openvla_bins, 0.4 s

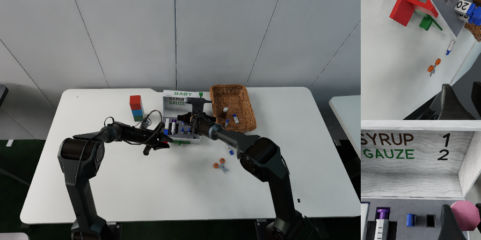R 72 -17 1023, 2 -16 99, 100 7 -1, 27. L -52 96 945, 82 24 52, 48 -78 -40, 24. Camera 963, 1 -55 -84

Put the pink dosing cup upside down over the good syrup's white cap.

129 128 128 127 130 128 42 139 123 127 168 141 156 62
